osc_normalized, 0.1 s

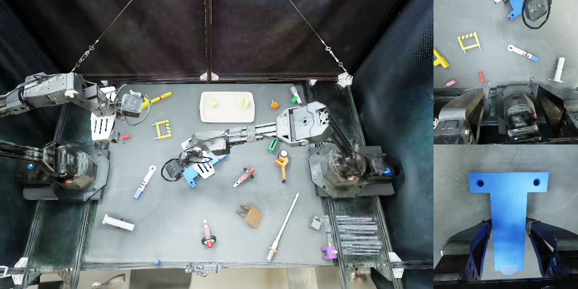R 22 35 22, -1 2 -100, 85 52 0, 44. L 48 252 272, 1 -22 -98, -100 -2 -1, 61. Camera -319 -5 974, 41 -2 -91, -2 -100 2

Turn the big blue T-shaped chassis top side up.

[0.000, 0.000, 0.000, 0.000, 0.000, 0.000, 1.00, 0.000, 0.000, 0.000, 0.000, 0.000, 0.000, -1.00]
